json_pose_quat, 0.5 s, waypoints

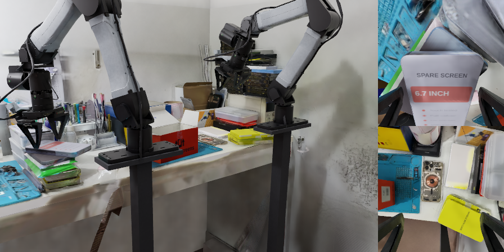R 234 -234 226, 42 5 -91, 13 -99 0, 97. L 279 431 110, -2 -2 -100, 62 -79 0, 98. Camera -758 692 375, 78 -58 -22, -60 -80 0
{"right": {"position": [0.234, -0.234, 0.226], "rotation": [0.013, -0.974, -0.066, -0.217], "gripper": 0.097}, "left": {"position": [0.279, 0.431, 0.110], "rotation": [0.006, 0.945, 0.326, -0.014], "gripper": 0.098}}

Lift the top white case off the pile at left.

{"right": {"position": [0.233, -0.234, 0.225], "rotation": [0.007, -0.974, -0.067, -0.217], "gripper": 0.098}, "left": {"position": [0.283, 0.433, 0.094], "rotation": [0.006, 0.950, 0.312, -0.005]}}
